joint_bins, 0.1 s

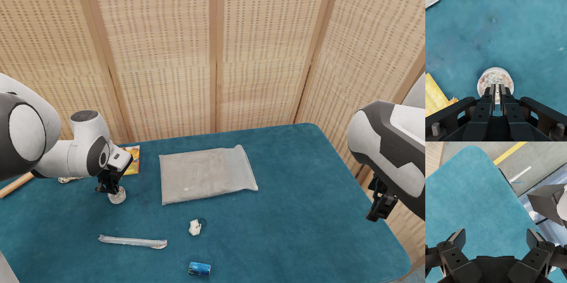R joints -17 -41 -9 -153 -8 112 52, 290 -402 300, -3 -1 -100, -89 45 2, 85. L joints 16 19 -10 -134 8 152 63, 517 300 54, 0 1 -100, -95 31 0, 7. Camera -53 -23 832, 72 -2 -70, -2 -100 1

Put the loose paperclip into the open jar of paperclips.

128 128 128 128 128 128 128 255 128 128 128 128 128 128 128 6
